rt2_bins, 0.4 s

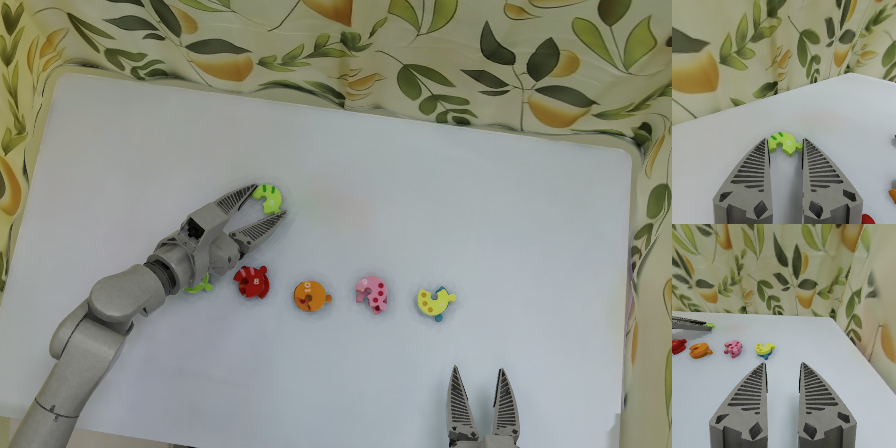R 337 -265 82, 87 4 -49, 5 -100 0, 60. L 593 98 17, 68 -50 -54, -59 -81 0, 60. Camera 227 -64 1247, 27 3 -96, 11 -99 0

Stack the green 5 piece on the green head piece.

0 128 128 128 128 128 128 125 128 128 139 127 128 128 168
